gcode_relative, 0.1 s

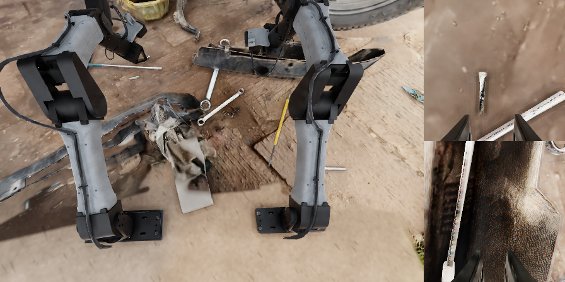R 592 -213 80, 36 22 -91, 92 5 38, 20. L 607 255 50, 42 -28 -86, -56 -83 -1, 34. Camera 55 1 598, 33 -3 -94, -3 -100 2

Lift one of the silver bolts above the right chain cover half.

T1 G91 G1 X0.0 Y0.0 Z0.0 A0.0 B0.0 C0.0 S19.7
T2 G91 G1 X0.0 Y0.0 Z0.0 A0.0 B0.0 C0.0 S34.3
